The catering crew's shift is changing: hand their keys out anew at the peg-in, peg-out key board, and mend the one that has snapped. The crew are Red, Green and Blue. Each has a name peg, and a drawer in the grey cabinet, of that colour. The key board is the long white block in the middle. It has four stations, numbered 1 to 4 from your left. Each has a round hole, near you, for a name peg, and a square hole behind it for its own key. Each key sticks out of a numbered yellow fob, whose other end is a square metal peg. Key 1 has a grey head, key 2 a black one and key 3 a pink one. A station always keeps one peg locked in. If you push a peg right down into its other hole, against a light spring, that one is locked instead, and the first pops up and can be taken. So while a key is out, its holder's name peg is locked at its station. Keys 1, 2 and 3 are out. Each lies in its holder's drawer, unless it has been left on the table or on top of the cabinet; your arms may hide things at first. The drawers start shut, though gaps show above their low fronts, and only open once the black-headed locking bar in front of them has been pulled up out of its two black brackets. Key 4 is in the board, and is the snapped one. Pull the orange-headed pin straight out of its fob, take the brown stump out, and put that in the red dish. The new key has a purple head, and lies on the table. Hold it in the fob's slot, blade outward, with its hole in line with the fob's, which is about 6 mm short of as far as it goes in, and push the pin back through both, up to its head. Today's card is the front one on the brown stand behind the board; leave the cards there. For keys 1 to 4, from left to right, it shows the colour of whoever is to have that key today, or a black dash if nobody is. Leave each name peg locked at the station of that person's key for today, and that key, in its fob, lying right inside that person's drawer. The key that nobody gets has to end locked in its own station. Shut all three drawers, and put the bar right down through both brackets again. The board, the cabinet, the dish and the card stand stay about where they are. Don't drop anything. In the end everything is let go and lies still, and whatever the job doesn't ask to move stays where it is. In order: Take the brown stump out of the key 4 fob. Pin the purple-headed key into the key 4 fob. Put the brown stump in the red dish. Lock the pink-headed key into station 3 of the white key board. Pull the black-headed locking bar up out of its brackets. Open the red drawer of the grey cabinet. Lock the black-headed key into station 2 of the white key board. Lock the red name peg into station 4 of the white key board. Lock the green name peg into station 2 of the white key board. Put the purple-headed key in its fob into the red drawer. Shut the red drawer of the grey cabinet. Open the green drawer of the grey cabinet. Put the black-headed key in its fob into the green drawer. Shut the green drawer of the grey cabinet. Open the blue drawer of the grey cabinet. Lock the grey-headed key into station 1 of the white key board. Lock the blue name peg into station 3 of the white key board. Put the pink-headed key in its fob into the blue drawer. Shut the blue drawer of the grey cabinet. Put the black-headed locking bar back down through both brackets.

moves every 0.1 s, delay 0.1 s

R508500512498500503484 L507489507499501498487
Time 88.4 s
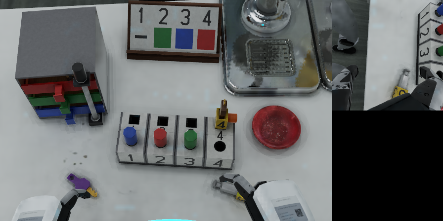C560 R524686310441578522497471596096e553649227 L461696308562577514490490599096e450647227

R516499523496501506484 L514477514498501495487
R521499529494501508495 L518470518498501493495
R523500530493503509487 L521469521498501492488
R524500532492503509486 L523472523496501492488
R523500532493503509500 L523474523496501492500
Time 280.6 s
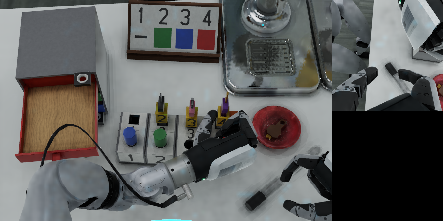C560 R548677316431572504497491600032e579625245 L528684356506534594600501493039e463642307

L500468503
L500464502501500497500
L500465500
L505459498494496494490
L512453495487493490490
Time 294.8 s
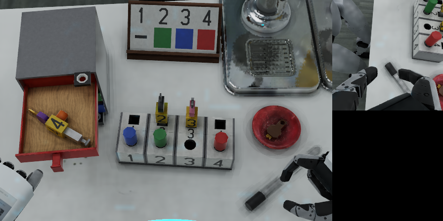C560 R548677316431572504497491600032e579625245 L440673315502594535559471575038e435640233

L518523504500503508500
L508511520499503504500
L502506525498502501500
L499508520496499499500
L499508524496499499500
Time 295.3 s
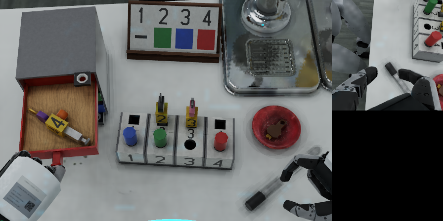C560 R548677316431572504497491600032e579625245 L445679322495593537564474573038e437647237

L498507530497499499500
L499507524497499499500
L499507525497499498500
L498507529
L498507526
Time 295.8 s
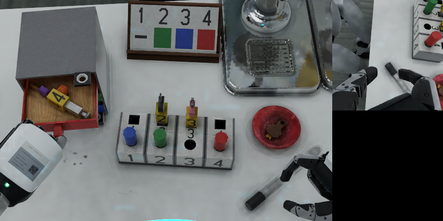C560 R548677316431572504497491600032e579625245 L444679337495593536563475573038e432650249

L498507521
L498507518
L498507517
L498507514
L498506511
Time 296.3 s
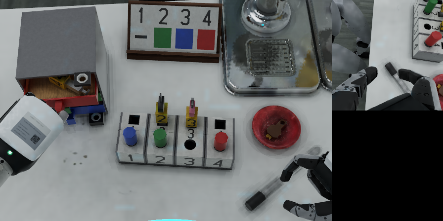C560 R548677316431572504497491600032e579625245 L443680348497593535562474574038e430651261

L498506506
L498505504
L499504505
L499502506
L499502506
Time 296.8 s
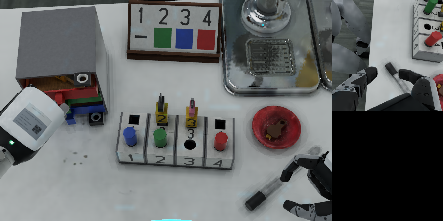C560 R548677316431572504497491600032e579625245 L443681352497594534562475574038e430651266

L499502506
L499502505
L499502502
L499502500
hold
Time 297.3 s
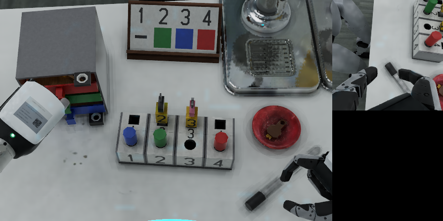C560 R548677316431572504497491600032e579625245 L443681355497594534562475575038e430651268

hold
hold
L501500502
L500500505
L500500505
L500500502
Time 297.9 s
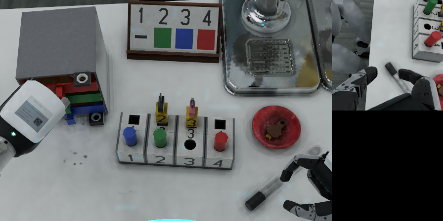C560 R548677316431572504497491600032e579625245 L443681356496594534563476574038e430651269

hold
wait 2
L501500492
L502500484
L501499485506505505500
L500497493512509508500
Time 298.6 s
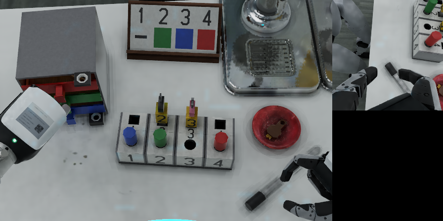C560 R548677316431572504497491600032e579625245 L443683352495594533564477574038e430651267

L498500497515511512500
L498504496514511513500
L499507494514511514500
L500508494514511513500e496495493
L501508496514512513500e496494497
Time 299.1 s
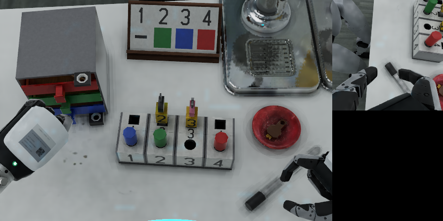C560 R548677316431572504497491600033e579625245 L443683350489583554578473556038e430651262

L502508496514512513500
L504509498513511513500
L505508500513511513500
L512508506513511512500
L514509509512510511500
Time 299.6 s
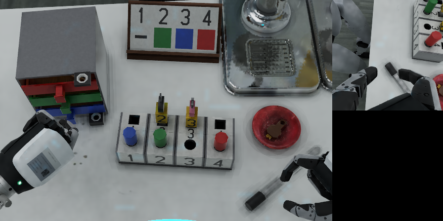C560 R548677316431572504497491600033e579625245 L445684351487566574591478535038e429649264

L513510507508507509500
L506511506503504506500
L502509507
L498508508
L498507506
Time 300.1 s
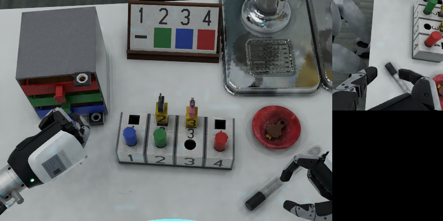C560 R548677316431572504497491600033e579625245 L449686355489556582595483525038e430650272

L498507505e499495512
L498506505e499494512
L498507505
L497506504
L497505502
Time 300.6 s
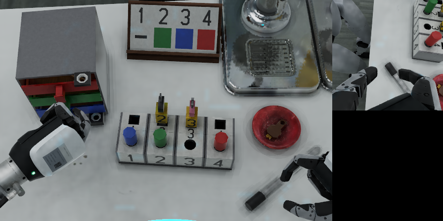C560 R548677316431572504497491600033e579625245 L448687359489556582596484524038e430649276

L498503500
L499503500
L499502500
L499502500
L499502500
hold
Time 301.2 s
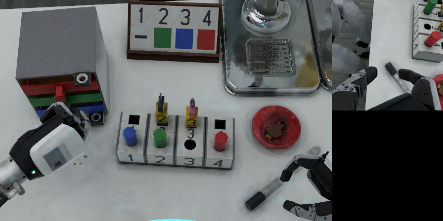C560 R548677316431572504497491600033e579625245 L448688359488557581596484525038e431649277

hold
hold
hold
L499502506
L499503510
L497504511
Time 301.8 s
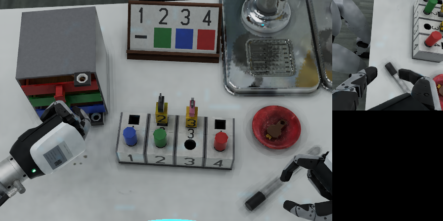C560 R548677316431572504497491600033e579625245 L448688361489557582595483525037e432649279

L496506507
L497506505
L498506505
L498504506
L499504506e505495515
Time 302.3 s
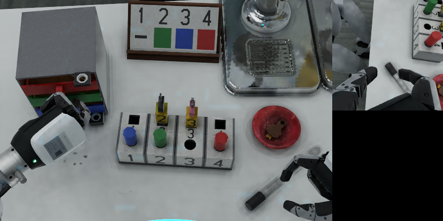C560 R548677316431572504497491600033e579625245 L448688365488556582595483526037e435650284

L499504503e503495511
L499504501
L499503501
L498502501499499500465
L499502501499499500465
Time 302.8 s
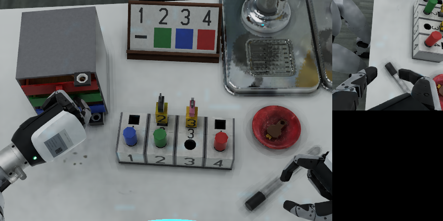C560 R548677316431572504497491600033e579625245 L448689366489557582596483524027e437649288

L499501500500499500488
L499501501500499500488
L499501500500499500488
hold
hold
hold
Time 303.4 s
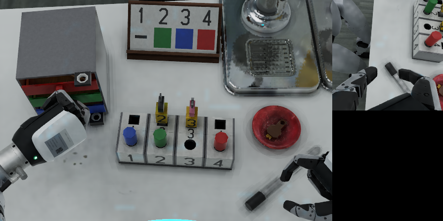C560 R548677316431572504497491600033e579625245 L448689366489557582596484524017e437649288

hold
L500500495
L500500490
L503501480
L504500474
L505500467
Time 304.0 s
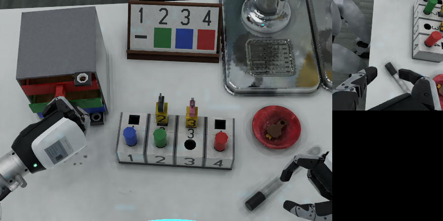C560 R548677316431572504497491600033e579625245 L448689361489557582596483524017e433648282

L506500463
L504500473
L504500473
L504500469e491488482
L504500470e492488484
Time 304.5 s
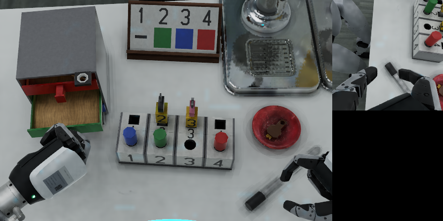C560 R548677316431572504497491600033e579625245 L450689347489557581595483525017e427645270

L504500473
L503500475
L503500476
L503500481500501501490
L502500485
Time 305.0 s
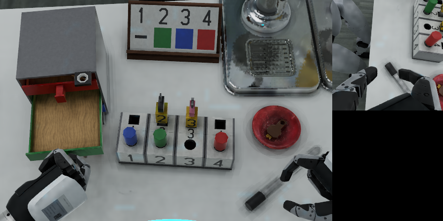C560 R548677316431572504497491600033e579625245 L450689336489557581595483525017e424641264

L502500487
L502500488
L502500489
L502500489
L502500491
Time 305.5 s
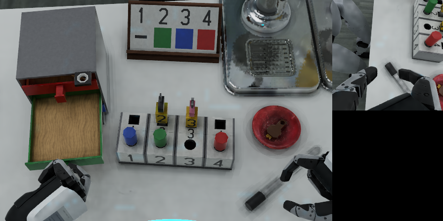C560 R548677316431572504497491600033e579625245 L451689331489558581595483525017e424640262

L501500494
L501500496
L501500497500501501518
L501500497500501501518
L501500497500501501513
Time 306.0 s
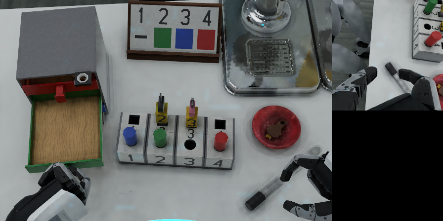C560 R548677316431572504497491600033e579625245 L451689330488558581595483526020e423639261

L502500497
L503500497
L503500498
L502500498
L502500497500501500521
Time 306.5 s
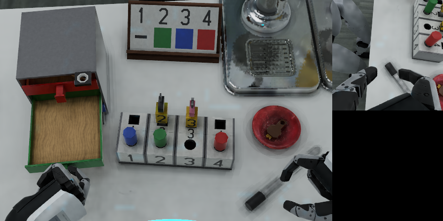C560 R548677316431572504497491600033e579625245 L450689330488558581595484526023e423639261

L502500495500501500521
L502499497501501500512
L502499499501500500505
hold
Le499499504
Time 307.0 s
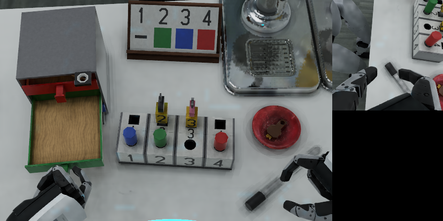C560 R548677316431572504497491600033e579625245 L450689329488557581596484525039e423639260

Le499499505
hold
hold
hold
hold
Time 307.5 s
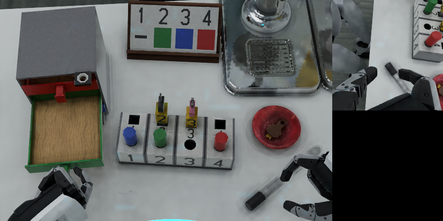C560 R548677316431572504497491600033e579625245 L451689328488557581596484525040e423639261

hold
hold
hold
L502497490
L505494479
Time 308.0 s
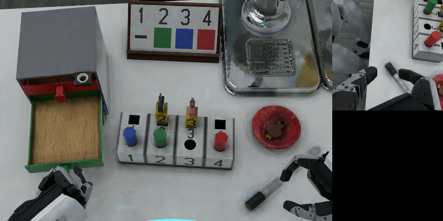C560 R548677316431572504497491600033e579625245 L451689328488557581595484526040e423638261

L508492471
L512491469
L523487485500503496500
L532483501498504494500
L536484508497504493500
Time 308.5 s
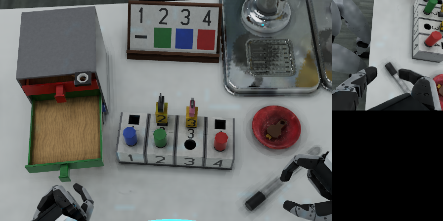C560 R548677316431572504497491600033e579625245 L454685320488558581595483527040e422634258

L536488511495505494496
L536489515495507495500
L533489516495507496500
L532489517495508498500
L532487521496509500500e499493520
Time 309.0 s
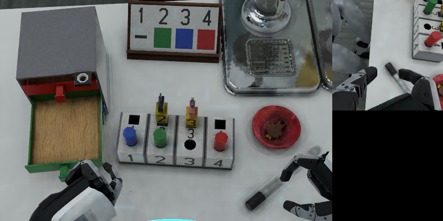C560 R548677316431572504497491600033e579625245 L468678327498562578595477521040e421630263

L529488521497508501500
L528490519496508503494
L529493518495509504494
L529490520497509505500
L527488523498508506500
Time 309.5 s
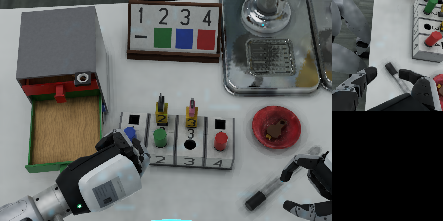C560 R548677316431572504497491600033e579625245 L480673337505565576598482509038e421628272

L527487526499508508500
L525488525499508508500
L521489527500507509500
L515491528501505509500
L512491527502504508500
